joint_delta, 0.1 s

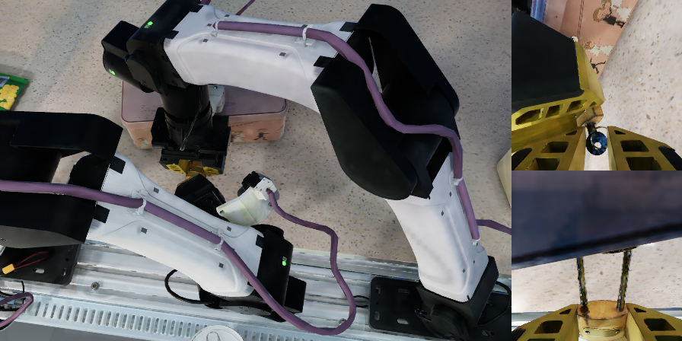R joints 64 123 98 -70 -8 63, 149 55 63, -17 -3 -99, 2 -100 2, 28. L joints -93 122 72 -78 -52 -65, 116 46 65, 80 34 -49, -29 -48 -83, 14. Camera -135 -67 712, 41 5 -91, 13 -99 0

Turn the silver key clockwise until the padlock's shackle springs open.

R500500500488504501482 L499406415626493483493
